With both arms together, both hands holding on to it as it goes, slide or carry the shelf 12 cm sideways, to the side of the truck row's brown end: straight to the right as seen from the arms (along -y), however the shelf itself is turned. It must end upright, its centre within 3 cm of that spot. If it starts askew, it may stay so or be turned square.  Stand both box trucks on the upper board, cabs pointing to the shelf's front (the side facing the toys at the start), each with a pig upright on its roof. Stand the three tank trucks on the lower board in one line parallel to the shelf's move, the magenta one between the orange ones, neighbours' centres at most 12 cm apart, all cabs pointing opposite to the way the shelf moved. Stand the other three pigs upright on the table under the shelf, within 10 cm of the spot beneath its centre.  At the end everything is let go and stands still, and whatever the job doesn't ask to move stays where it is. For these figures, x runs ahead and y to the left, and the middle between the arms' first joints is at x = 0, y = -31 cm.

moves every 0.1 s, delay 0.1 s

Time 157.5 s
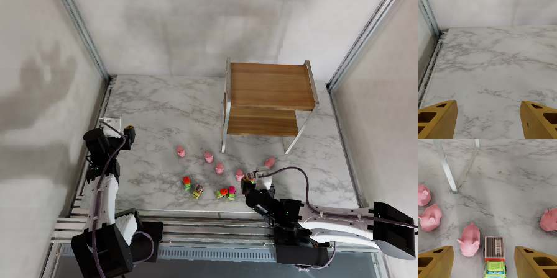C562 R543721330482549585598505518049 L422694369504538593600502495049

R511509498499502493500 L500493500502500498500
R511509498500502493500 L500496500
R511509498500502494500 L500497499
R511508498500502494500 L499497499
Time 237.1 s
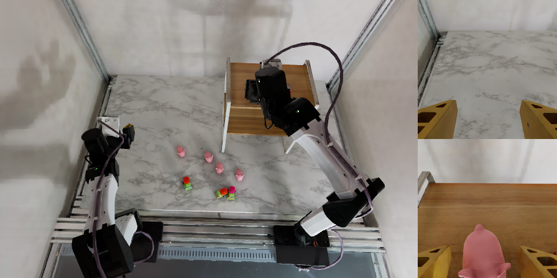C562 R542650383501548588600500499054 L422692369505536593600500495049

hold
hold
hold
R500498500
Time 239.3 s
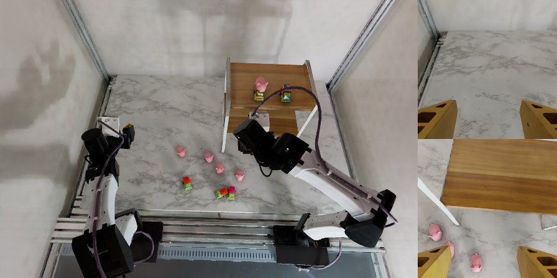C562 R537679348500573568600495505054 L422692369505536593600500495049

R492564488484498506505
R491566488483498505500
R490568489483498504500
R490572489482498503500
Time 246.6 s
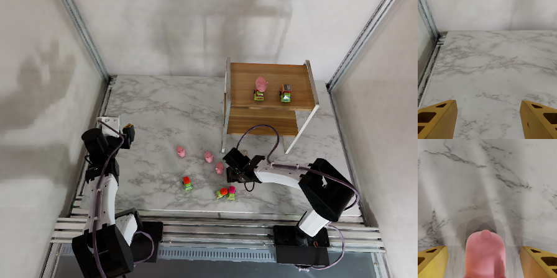C562 R533744339497595531599500510059 L422692369505536593600500495049

R501502498499500500480
R500502498
R500502498
R500502498
R498479500500500501500
R497457501
R498433501501502502500
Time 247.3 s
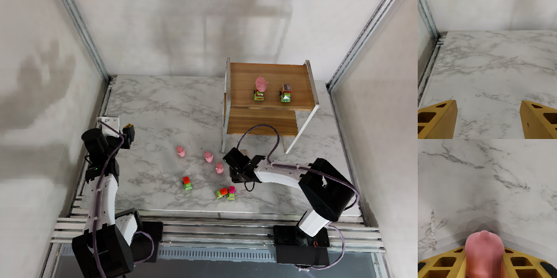C562 R534743339498595530600500510021 L422692369505536593600500495049

R500414501503503504500
R524439483503513503500
R550475463499522499500
R570505463496527497500
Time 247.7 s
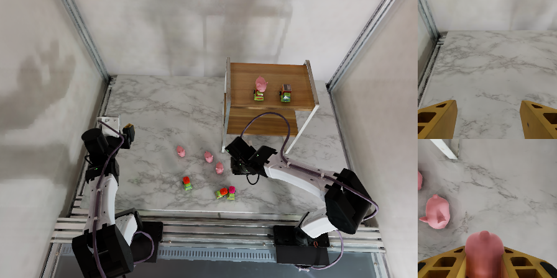C562 R533723339492593535600507504021 L422692369505536593600500495049

R576515477497529496500
R569515508500530497500
R562515530503529497500
R543520531504520498500
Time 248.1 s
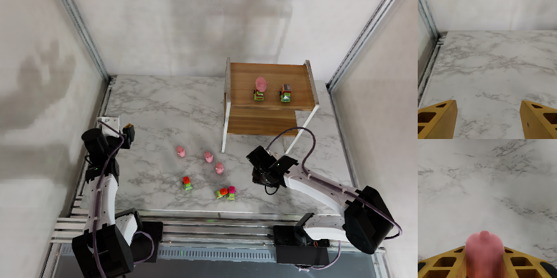C562 R556730332505596528596503473021 L422692369505536593600500495049

R526526525504511498500
R511526513504503498500
R504521509504499498500
R502513507504498499500
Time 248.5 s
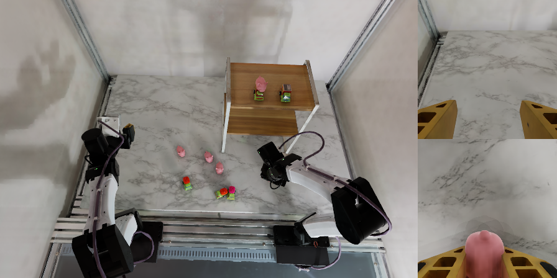C562 R566739336511596525591501458021 L422692369505536593600500495049

R503509506503499498500
R502503506503499498500
R502500505503499498500
R502498504503499498500
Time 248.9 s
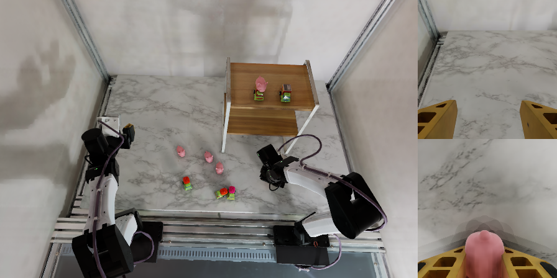C562 R566744337511596525591501458021 L422692369505536593600500495049

R503498503502499498500
R503498503502499498500
R503498502502499498500
R503498502502499497500
R503498502502499497500
R503498502502499498500
R504498502502499497500
R503498502502499497500
R503498502502499497500
R504498502502499497500
R504498502502498497500
R504498502502498497500
R503498502502499497500
R504498502502499497500
R504498502502499498527
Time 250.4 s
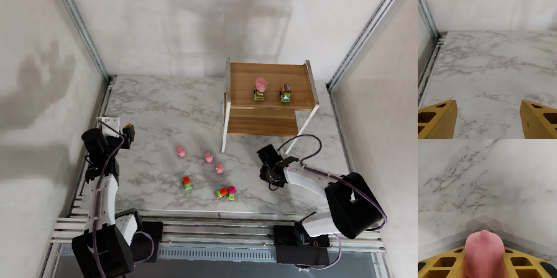C562 R566744337510596526591502458021 L422692369505536593600500495049

R504498502502499497527
R504498501501499497515
R505498499500499497500
R505498499500499497500
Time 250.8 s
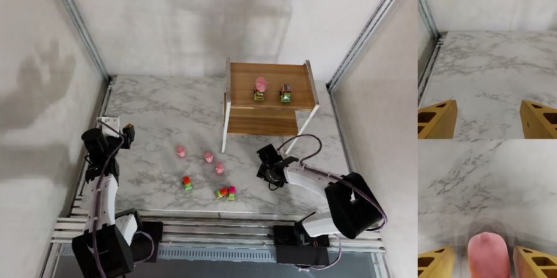C562 R565743338510596527591503458048 L422692369505536593600500495049

R505498499500499497500
R505498499500499497500
R505498499500499497500
R505498500500499497500
R504498500
R503498500
R502498500
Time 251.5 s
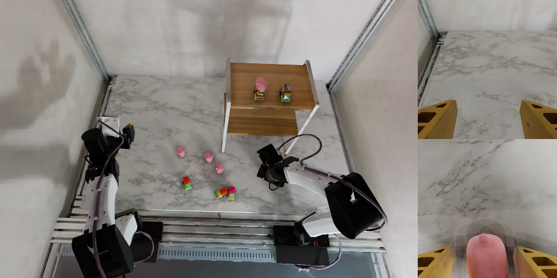C562 R566743338510596527591502459048 L422692369505536593600500495049

R502498500
R502498500
R502498500
R502498500
R502498500
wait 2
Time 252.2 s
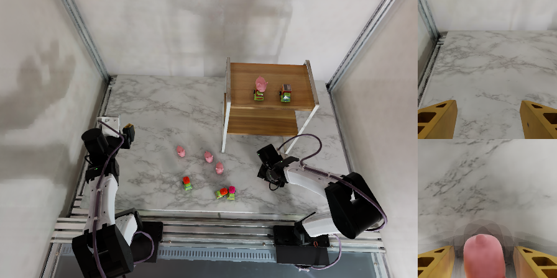C562 R566743338512596527591501459048 L422692369505536593600500495049

hold
hold
R498480503
R497461504502500501500
R496440508505501501500
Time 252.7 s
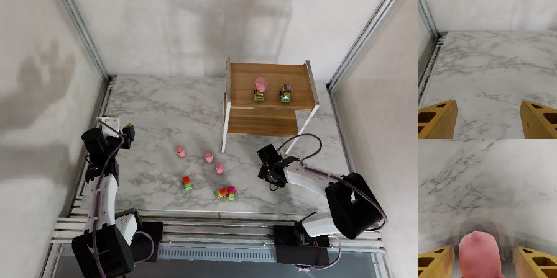C562 R567743337513596526591499459048 L422692369505536593600500495049

R497428508508502501500
R502452499515500496500
R506480489521499491500
R505500483526498489507
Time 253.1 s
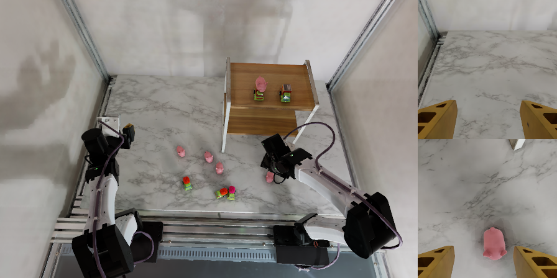C562 R566723342511592537591506459048 L422692369505536593600500495049

R502503487531499490507
R497497497537499493511
R494492502540499495508
R493495501535499497500
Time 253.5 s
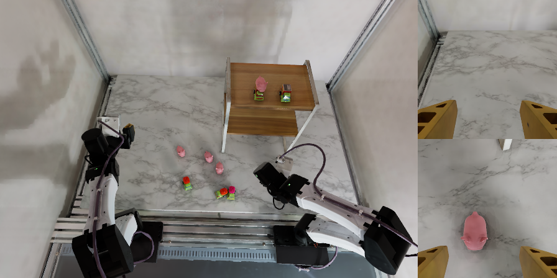C562 R567727332521577560595497470060 L422692369505536593600500495049

R492498499528498499500
R493498499521499501500
R494500498515499501500
R495499500510500502500
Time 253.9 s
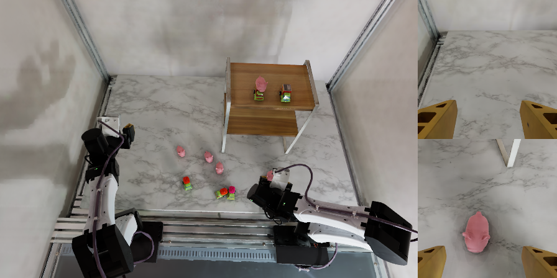C562 R566729329522561576597495476062 L422692369505536593600500495049

R496499501507501504500
R497498502505501504500
R497499502504501504500
R497499501504501503500
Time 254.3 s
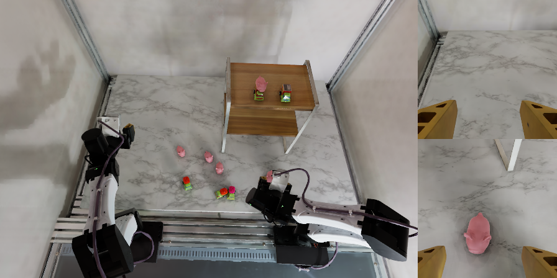C562 R566729329522557579597496476062 L422692369505536593600500495049

R497499501504501503500
R497499501503500503500
R497500501503500503500
R496500500503500503500
